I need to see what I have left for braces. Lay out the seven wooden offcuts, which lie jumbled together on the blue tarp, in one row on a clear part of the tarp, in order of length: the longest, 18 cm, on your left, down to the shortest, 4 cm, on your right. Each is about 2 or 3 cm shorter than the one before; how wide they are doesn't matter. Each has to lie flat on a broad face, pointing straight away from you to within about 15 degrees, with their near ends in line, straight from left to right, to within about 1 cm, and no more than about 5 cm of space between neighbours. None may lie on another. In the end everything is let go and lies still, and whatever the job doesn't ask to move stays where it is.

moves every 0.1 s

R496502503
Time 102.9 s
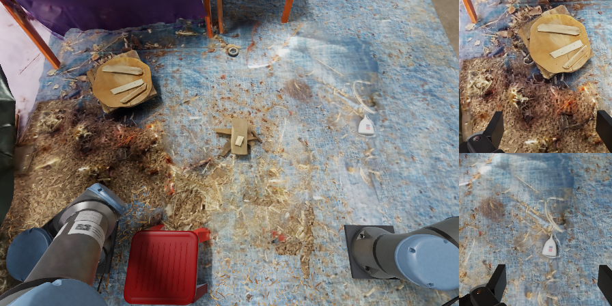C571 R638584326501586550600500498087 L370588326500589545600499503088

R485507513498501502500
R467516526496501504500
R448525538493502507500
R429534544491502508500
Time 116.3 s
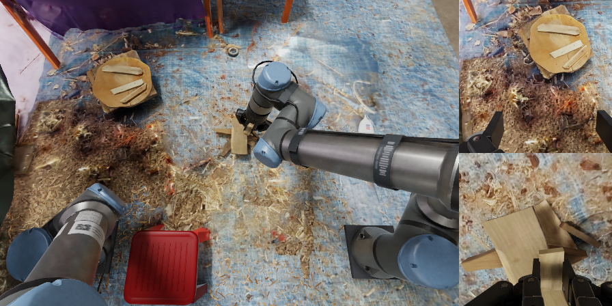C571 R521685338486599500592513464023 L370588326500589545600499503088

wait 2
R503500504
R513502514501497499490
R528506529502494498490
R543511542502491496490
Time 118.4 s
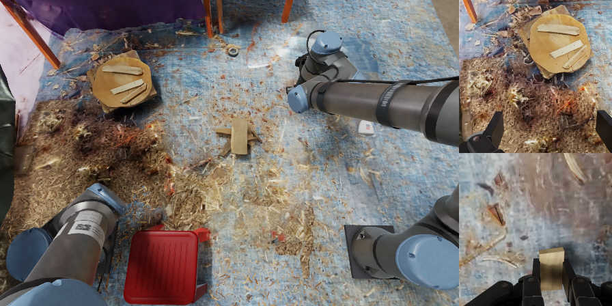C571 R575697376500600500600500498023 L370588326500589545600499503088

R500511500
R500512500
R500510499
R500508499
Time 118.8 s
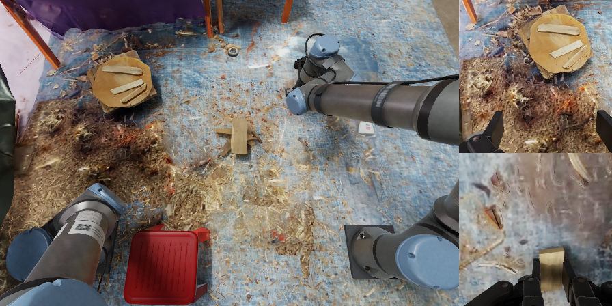C571 R575700377500600500600500498023 L370588326500589545600499503088

R500507499
R500506499
R500504499500501500514
R500502499500501500511
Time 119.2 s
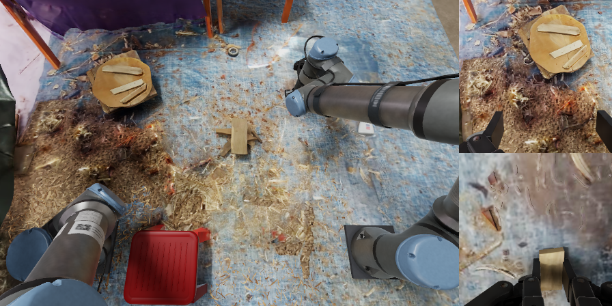C571 R575702377500600500600500498026 L370588326500589545600499503088

R500501499500501500511
R500501499500500500505
R500496499
R500490499
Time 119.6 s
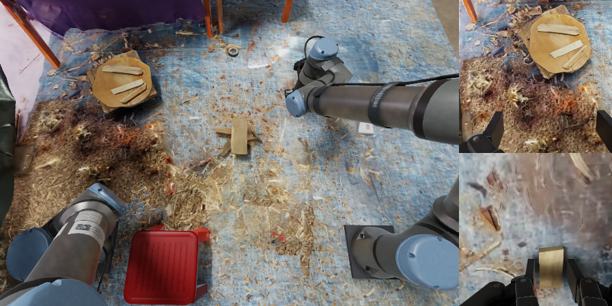C571 R575702376500600500600500497034 L370588326500589545600499503088

R500484499
R499482501
R499486501
R499487501501500500540
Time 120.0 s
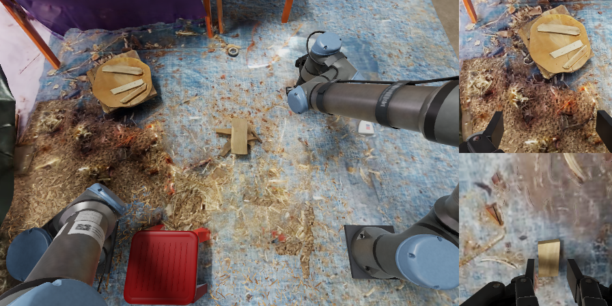C571 R575697376500600500600500497035 L370588326500589545600499503088

R499486501500500500540
R499488501500500500540
R499493501500500500534
R500497501501500500521
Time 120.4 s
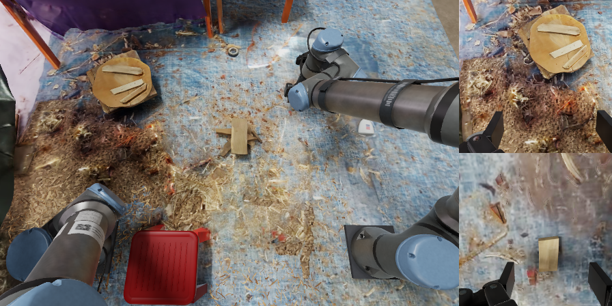C571 R575694376501600500600499497077 L370588326500589545600499503088

R500498501501500500509
R500498500
R499498500
hold
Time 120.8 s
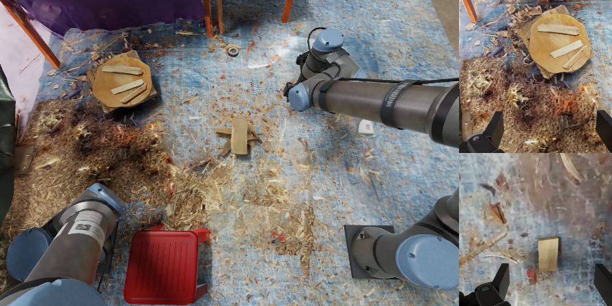C571 R575694376501600501600499497082 L370588326500589545600499503088

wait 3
R484498495
R444493479
R396487454499500500500
R364482428
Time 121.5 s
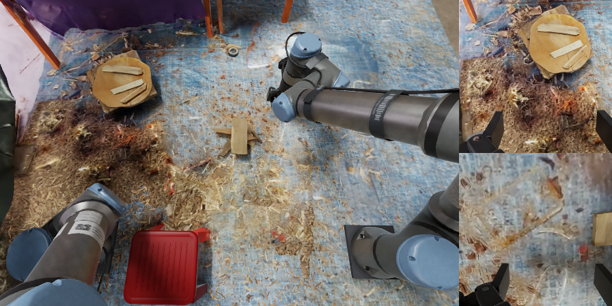C571 R551691366501600500600499497082 L370588326500589545600499503088

R408488446
R415488438
R424489435499501500500
R423489431
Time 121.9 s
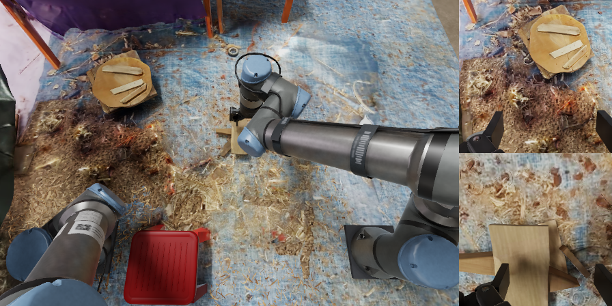C571 R518686341501600500600499497082 L370588326500589545600499503088

R466495468
R492498492
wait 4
R500508500
R500523500
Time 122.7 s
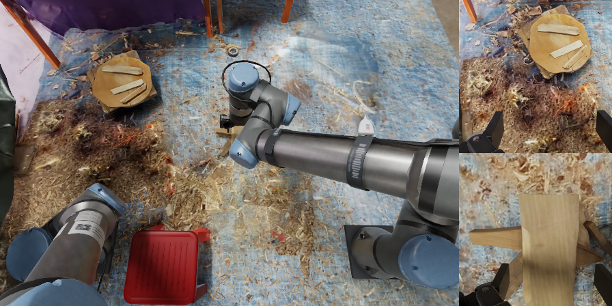C571 R512686336500600499600500497082 L370588326500589545600499503088

R500531500500500501500
R501523499
R501509499
R502502499
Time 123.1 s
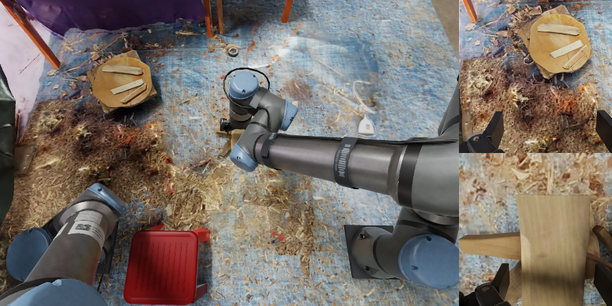C571 R512693336499600500600501496082 L370588326500589545600499503088

R502502499
R501502500
hold
hold
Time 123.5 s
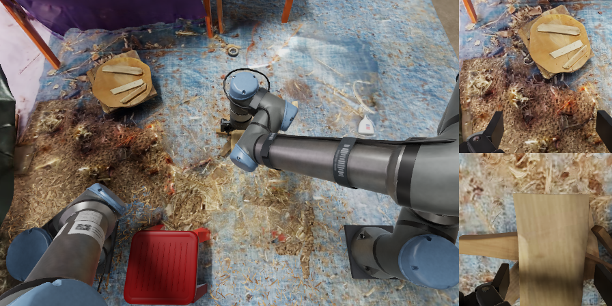C571 R512693336500600499600500497082 L370588326500589545600499503088

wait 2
R500500500
R500501500
R500502500
R500503500
R500503500500500500460
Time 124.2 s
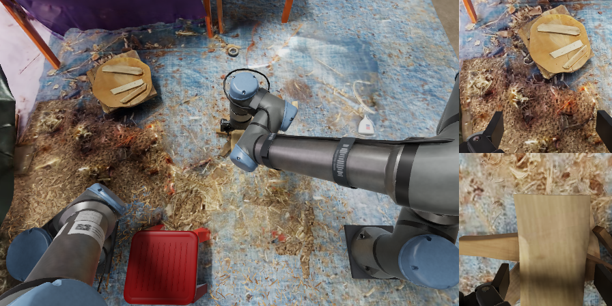C571 R512694336500600499600500497081 L370588326500589545600499503088

R501502500500500500460
R501501500500500500460
R501501499500500500460
R501501499500500500460
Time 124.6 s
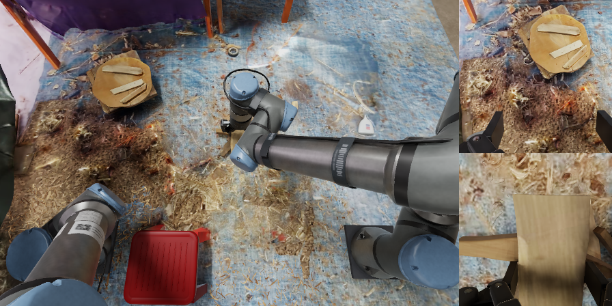C571 R512694336499600500600501497067 L370588326500589545600499503088

R501501499500500500460
R501499499
R501496499
R501491499
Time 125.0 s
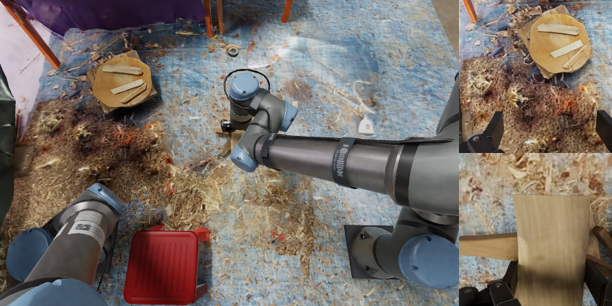C571 R513694336500600499600500497067 L370588326500589545600499503088

R500485500
R499481501
R498484501
R498491501
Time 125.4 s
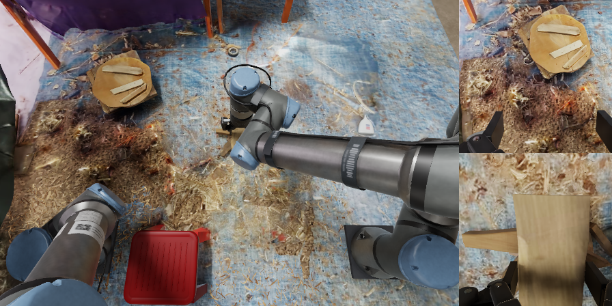C571 R513689336500600499600500497067 L370588326500589545600499503088

R499496501
R499498501
R499498500
R499498500
R499498500
R499498500
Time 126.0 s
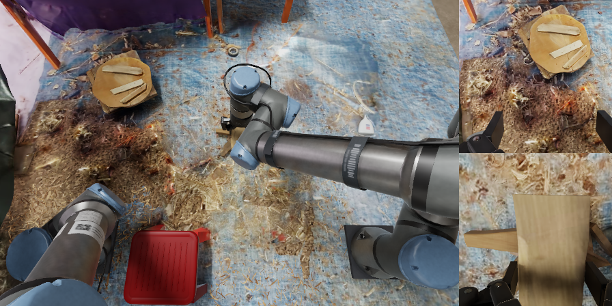C571 R513688336500600499600500497067 L370588326500589545600499503088

hold
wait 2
R498500504
R492501517
R486504534
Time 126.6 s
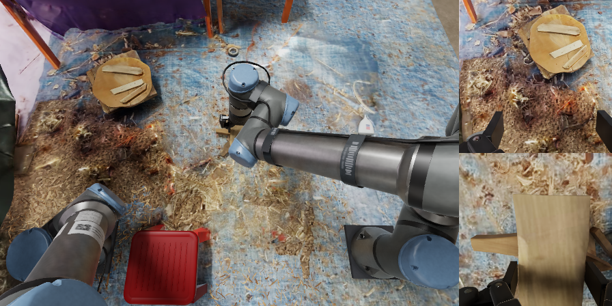C571 R511688340499600500600501497067 L370588326500589545600499503088

R482508551
R481510564
R483512573
R488516576500500498490
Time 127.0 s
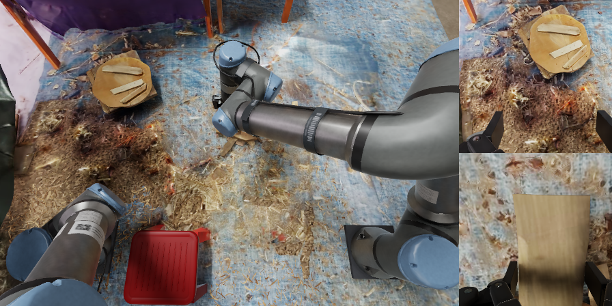C571 R503691363499600500600501497067 L370588326500589545600499503088

R493517575
R499518570
R503517560
R505515546
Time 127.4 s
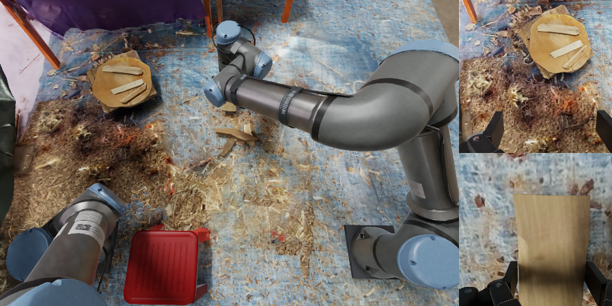C571 R502696387500600500600500497067 L370588326500589545600499503088

R505511529
R504507513
R502504503
R501503500
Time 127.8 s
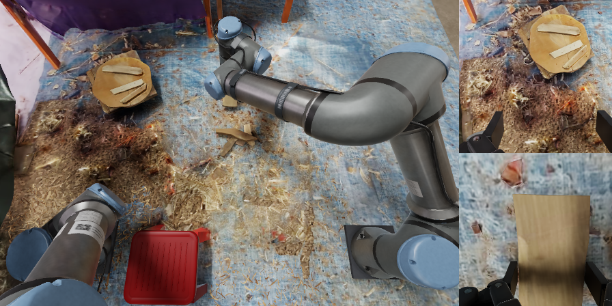C571 R503698392500600500600500497067 L370588326500589545600499503088

R501503500
R501503500
R501503500
R501502500
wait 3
R501506501500500499490
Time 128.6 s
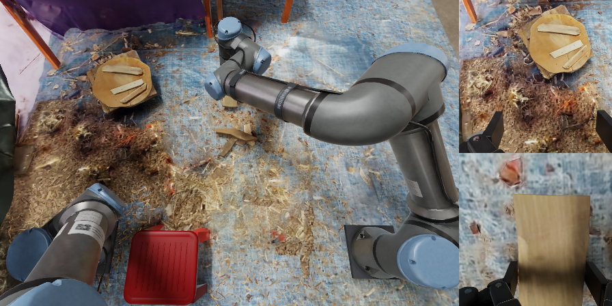C571 R503698392501600500600499497067 L370588326500589545600499503088

R501511501500500498490
R500512501
R499509500
R498507500
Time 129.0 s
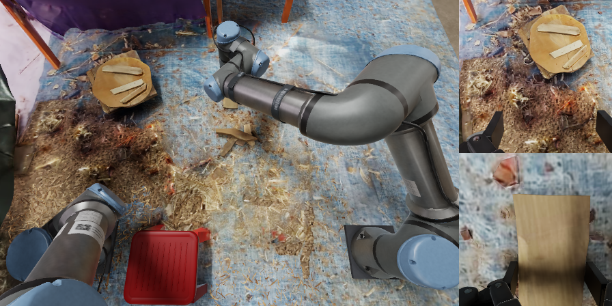C571 R504702393503600500600497497067 L370588326500589545600499503088

R499506500
R499505499
R499503499500500500514
R500502499500500499511
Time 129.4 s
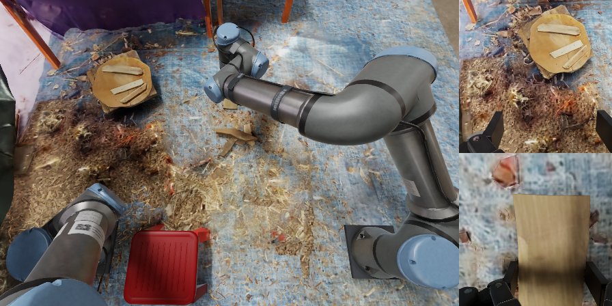C571 R504704393503600500600497497069 L370588326500589545600499503088

R499501499500500499511
R499501499500500500506
R499495499
R500490499
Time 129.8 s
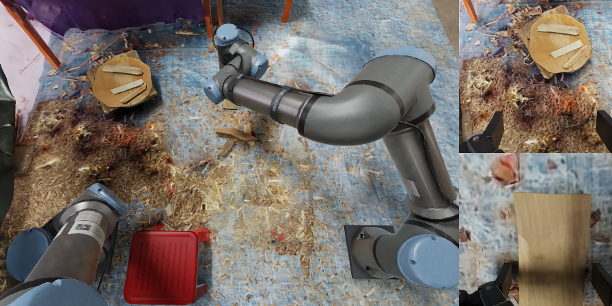C571 R503704392503600500600497497078 L370588326500589545600499503088

R500483500
R500481501
R499485502
R499486501500500500474
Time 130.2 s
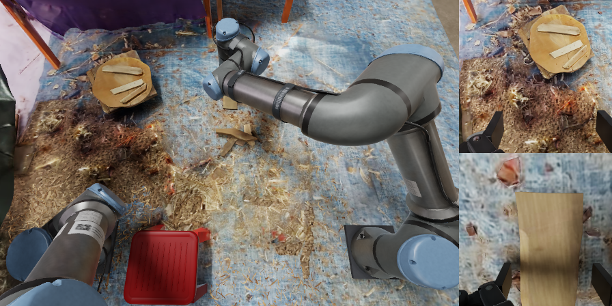C571 R503699392503600499600497497077 L370588326500589545600499503088

R500485501500500500474
R500487501501500500475
R500491501501500500491
R500496501
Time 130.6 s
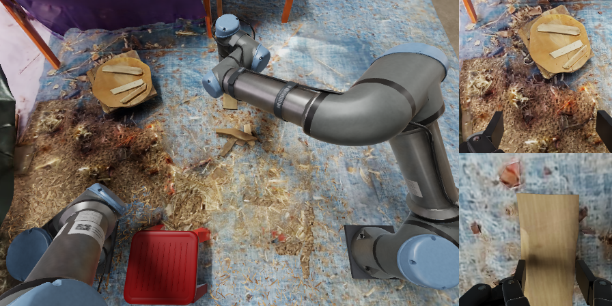C571 R504696392503600500600497497051 L370588326500589545600499503088

R499497500
R499497501
R499497500
R500498500
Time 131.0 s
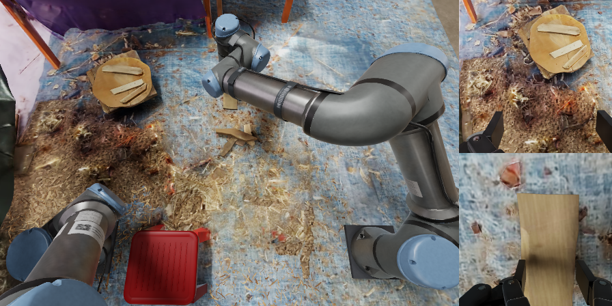C571 R503696392503600500600497497051 L370588326500589545600499503088

hold
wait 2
R499499498500498500500
R498498490499494501500
R497496479499487501500
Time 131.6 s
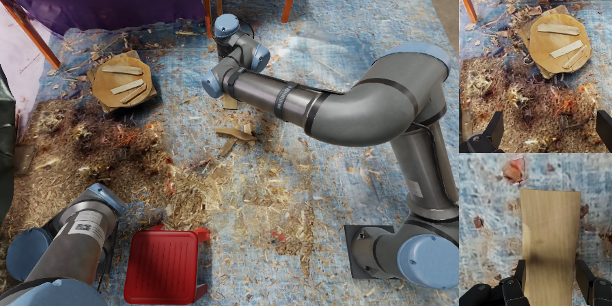C571 R503695390503600500600497501051 L370588326500589545600499503088

R497494468499480501500
R497493460499473501500
R499492452499469501500
R500492447498466502500
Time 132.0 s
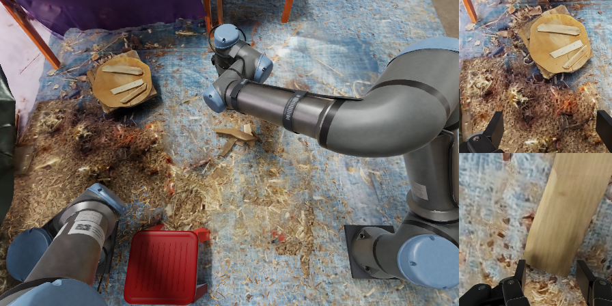C571 R503692375502600499594498534051 L370588326500589545600499503088

R503492443498465502500
R507493443498464502500
R510494443499465502500
R511495447499467502500
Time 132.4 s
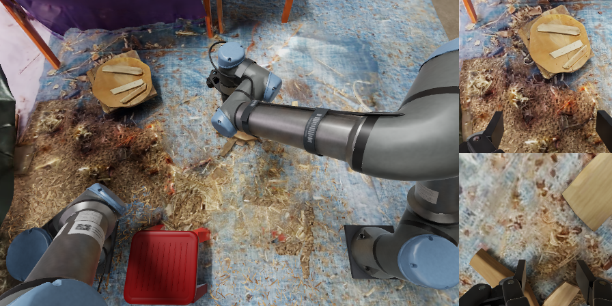C571 R505690355501600497570501572051 L370588326500589545600499503088

R512497452499470502500
R512497460499475502500
R510498470499481501500
R506499481499488501500
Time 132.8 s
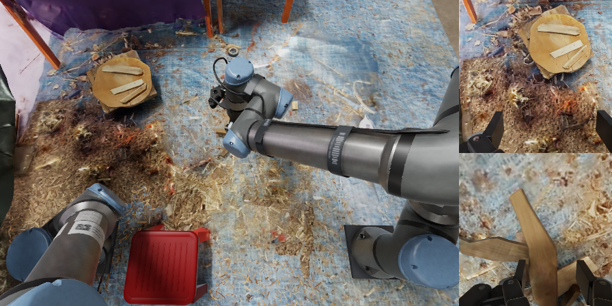C571 R509689341500600496545503589051 L370588326500589545600499503088

R502500491500495500500
R501501497
hold
hold
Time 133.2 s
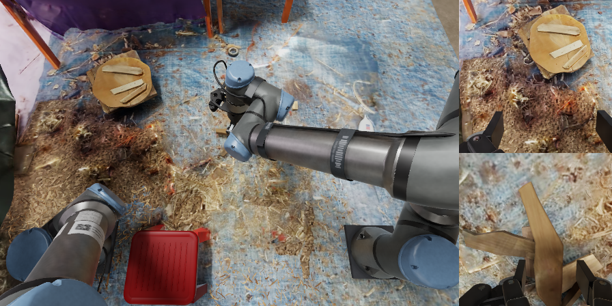C571 R510689340500600496543503590051 L370588326500589545600499503088

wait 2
R499505500
R498514499501500499500
R498519499
R499514498
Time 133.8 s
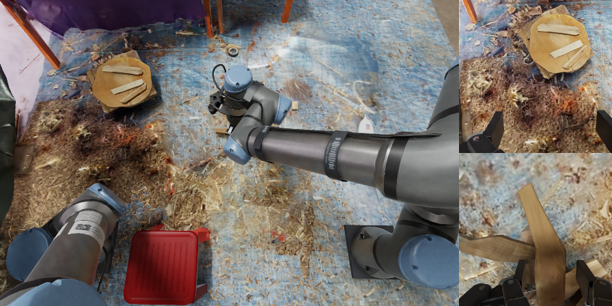C571 R509692340500600497543502590051 L370588326500589545600499503088

R500506499
R500502499
hold
hold
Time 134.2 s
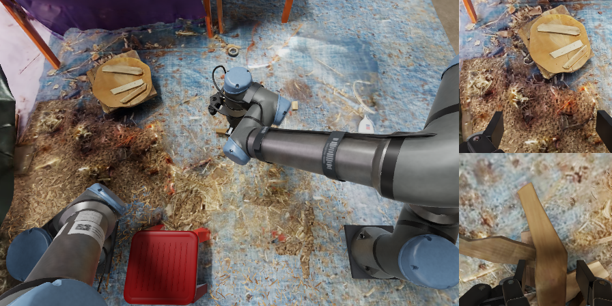C571 R509694339501600497543502590051 L370588326500589545600499503088

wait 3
R500504500
R500508500
R500508500
R501507500
R501507500
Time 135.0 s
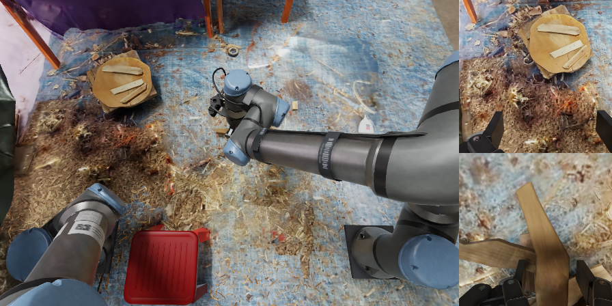C571 R509696339501600497543502590051 L370588326500589545600499503088

R501506500
R500504500
R500502500500500499460
R500502500500500499460
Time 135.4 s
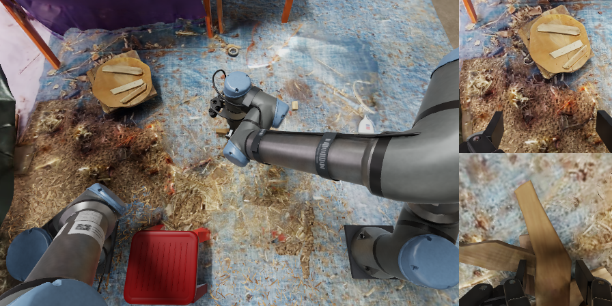C571 R509698339501600497543502590049 L370588326500589545600499503088

R500500500501500499460
R500500500501500500464
R500500500500500500465
R500499500500500500465
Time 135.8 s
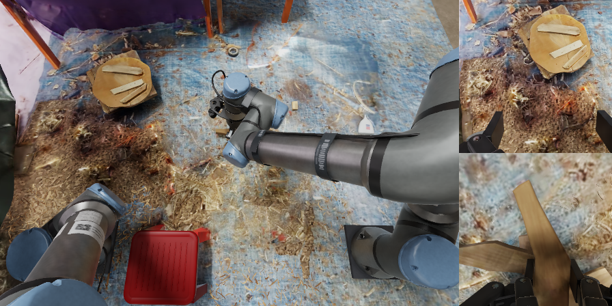C571 R509698339502600498543501590035 L370588326500589545600499503088

R500497500
R500496501
R500490500
R500484501
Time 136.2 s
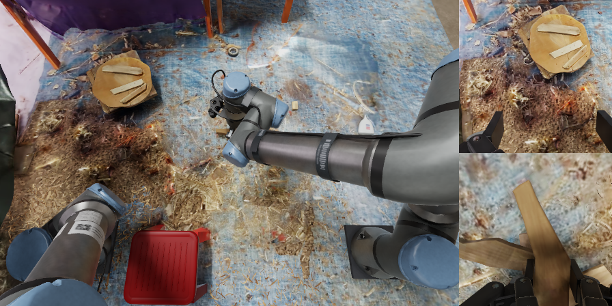C571 R510697339502600498543501590035 L370588326500589545600499503088

R499480501
R499485501
R499491501
R499496501
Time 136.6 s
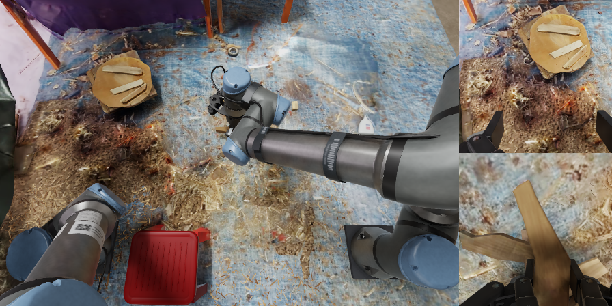C571 R509693339502600498543501590035 L370588326500589545600499503088

R499497501
R499498501
R499498501
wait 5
R499499502500501500490
R494499508500505500490
R487500516500511500490
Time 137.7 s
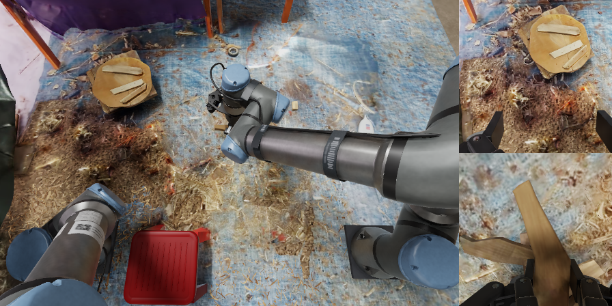C571 R508691341501600498546501589035 L370588326500589545600499503088

R481502525500517500490
R477503532500521500490
R474503539500525499490
R473505544499528499490
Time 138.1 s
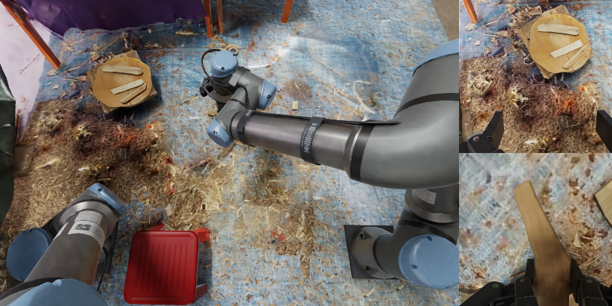C571 R499691354501600498569501573035 L370588326500589545600499503088

R473506547499531499490
R475507549500532499490
R476507549500533499490
R481508549500533499490
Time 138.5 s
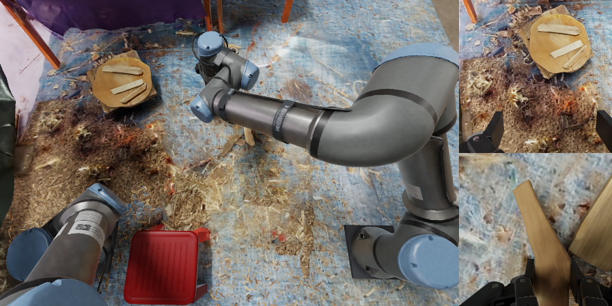C571 R490692369501600498590500544035 L370588326500589545600499503088

R484509547500533499490
R488509543500531499490
R491510538500528499490
R494510532500524499490
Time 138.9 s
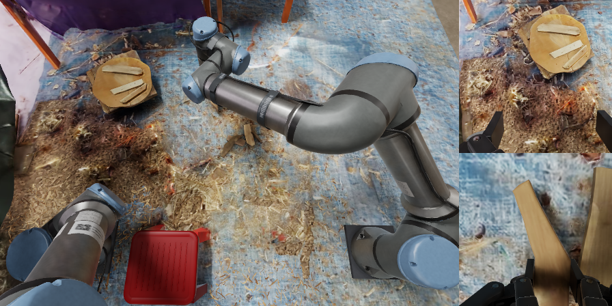C571 R484694387501600498600499502035 L370588326500589545600499503088

R496509526500520499490
R498508520500515499490
R500506512500509500490
R501505505500504500490
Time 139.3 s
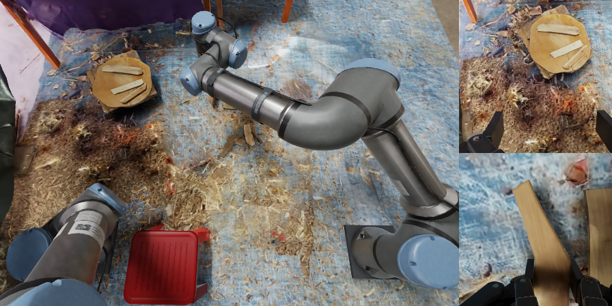C571 R483696394501600498599499485035 L370588326500589545600499503088

R501504500
R501504499
R501504499
R500503499
R500503499
R500502499
